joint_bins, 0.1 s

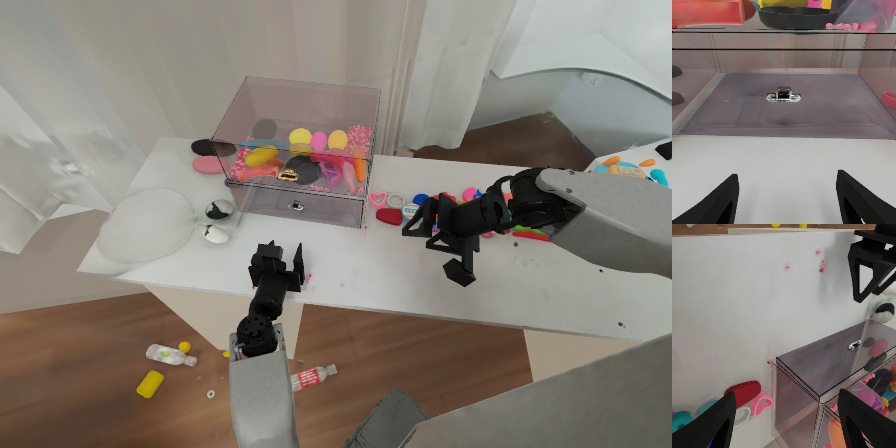R joints 57 -48 -35 142 42 14 51, 314 -337 180, 54 28 -80, 63 50 60, 64. L joints 0 2 -31 -92 -2 10 22, 532 -177 69, 60 -79 -16, -80 -60 1, 60. Torso joints -415. Base. Head -45 55. Camera 186 4 704, 41 -39 -82, -70 -71 0

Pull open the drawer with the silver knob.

120 136 130 127 130 139 135 185 130 128 127 129 128 128 127 176 128 128 128 128 128 128
